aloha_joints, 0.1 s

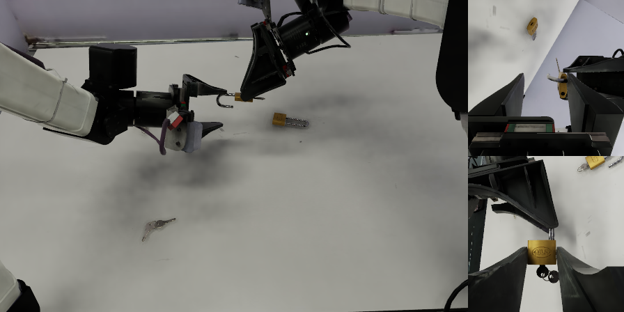R joints 22 132 114 -53 -65 -37, 387 1 133, -21 89 -40, 87 -2 -50, 36. L joints -18 105 46 29 60 86, 374 52 102, 15 -96 -25, 51 -14 85, 57. Camera -106 24 535, 65 0 -76, -2 -100 -2
[-0.311, 1.830, 0.811, 0.504, 1.051, 1.509, 0.68, 0.379, 2.309, 1.987, -0.933, -1.130, -0.645, 0.43]

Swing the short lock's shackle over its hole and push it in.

[-0.319, 1.815, 0.838, 0.507, 1.053, 1.505, 0.69, 0.379, 2.309, 1.987, -0.933, -1.130, -0.643, 0.14]
